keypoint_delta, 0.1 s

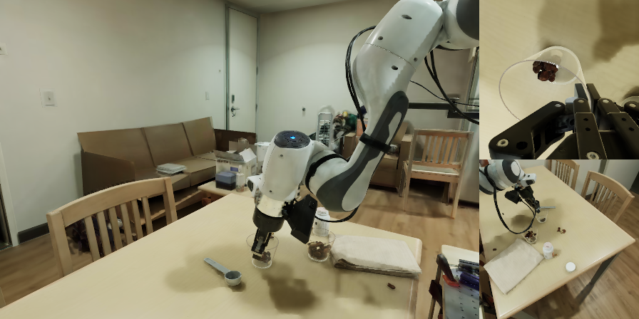R 50 419 672, -16 94 30, -33 24 -91, 7. Camera 471, 0 24 97, 100 0 0

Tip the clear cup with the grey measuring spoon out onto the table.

R501500499499500496502498505
